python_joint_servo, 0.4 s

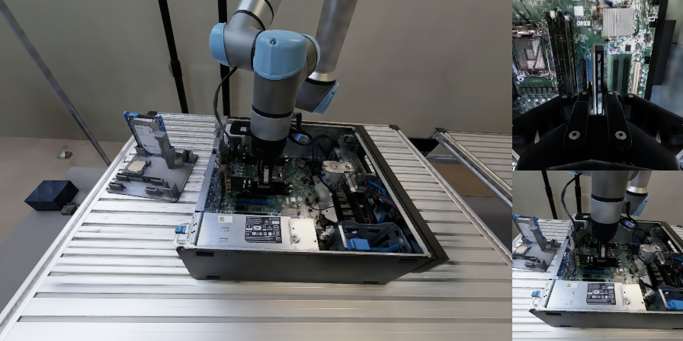R joints 63 -90 127 -128 -89 -115, 433 -72 114, 2 0 -100, 100 -4 2, 14. Camera 756 -118 497, -70 6 -72, 1 100 7
arm.servo_j([1.092, -1.565, 2.214, -2.234, -1.562, -2.005])
arm.gripper.move(0.014)

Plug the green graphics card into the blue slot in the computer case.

arm.servo_j([1.086, -1.538, 2.229, -2.276, -1.562, -2.009])
arm.gripper.move(0.000)
